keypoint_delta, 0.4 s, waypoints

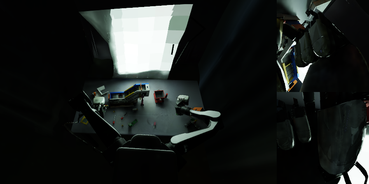R 397 1164 595, -13 98 12, -59 2 -81, 26, tips 30 97 73, 32 45 78, 27 73 8, 43 70 -3, 56 69 -17. L -275 1124 563, 40 89 23, -32 -10 94, 3, tips 28 -84 76, 28 -53 77, 22 -72 16, 38 -71 6, 54 -70 -5. Camera 1221, 1 84 54, 100 -2 0

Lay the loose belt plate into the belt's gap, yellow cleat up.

R500500500503500505497500495t500499500i500501500 L515468547524486502514490510t500500500i500500500r500500500
